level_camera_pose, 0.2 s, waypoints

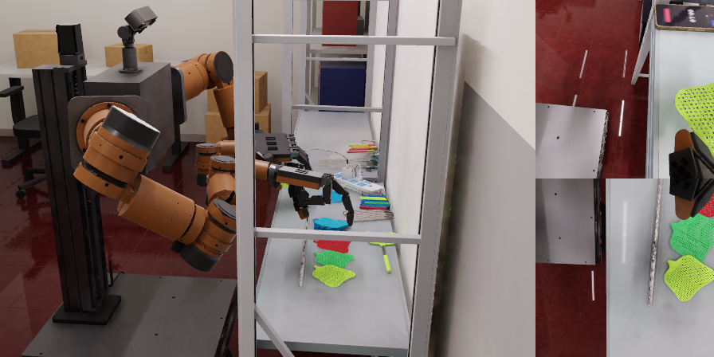R 140 708 1613, 0 100 0, -69 0 72, 112, tips -94 -59 161, -150 -178 146, -125 -198 142, -37 -90 43, -19 -109 34. L 71 755 2038, 9 99 9, 74 -13 66, 83, tips -89 63 157, -133 160 149, -105 176 148, -37 90 42, -19 109 34. Camera 851, 0 34 94, 100 0 0
R535677653500600500431500572112t500500500i500500500m500500500r500500500l500500500 L518689760509599509574487566083t500500500i500500500m500500500r500500500l500500500

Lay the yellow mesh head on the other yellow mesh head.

R535676654498600506430494571111t501500500l500500501 L521682751515599501576488564081m500499500r500500501
